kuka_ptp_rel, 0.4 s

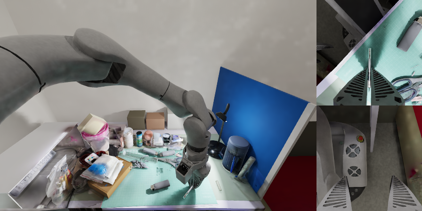R joints -144 -5 11 -138 6 -59 7, -101 -300 -187, 34 0 -94, 0 -100 0, 119. L joints -20 -2 123 -94 21 -35 -43, 100 -114 19, 6 -6 -100, 72 70 0, 6. Base. Camera -239 24 574, 89 1 -45, 0 -100 -2

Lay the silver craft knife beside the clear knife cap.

L: PTP_REL {A1 -0.62, A2 -3.19, A3 -3.02, A4 4.31, A5 -14.64, A6 7.90, A7 -7.56}
L: GRIP(0.0)
